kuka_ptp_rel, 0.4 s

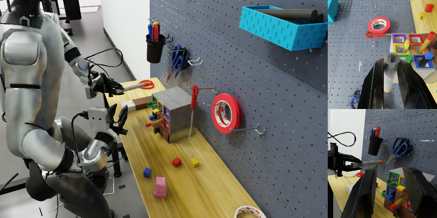R joints -5 -30 40 26 47 -70 48, 188 -66 198, 49 80 34, 83 -55 11, 31. L joints -6 66 -53 -5 54 -3 50, 205 98 165, 67 -74 1, -1 -1 -100, 15. Camera 162 -711 605, 20 81 -55, 97 -24 0

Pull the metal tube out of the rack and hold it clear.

R: GRIP(31.6)
L: PTP_REL {A1 -2.82, A2 -0.03, A3 -0.33, A4 9.21, A5 -0.62, A6 -6.42, A7 5.51}
L: GRIP(0.0)
